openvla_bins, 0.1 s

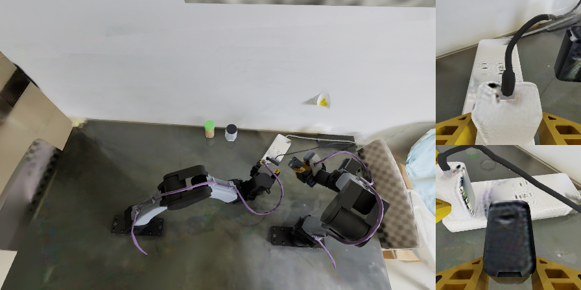R 341 94 922, -58 -30 76, 71 -64 29, 28. L 224 90 936, 59 -50 64, 79 54 -29, 43. Camera 930, 0 -48 -88

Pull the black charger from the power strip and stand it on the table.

137 130 130 127 132 138 32 131 124 123 129 132 126 86
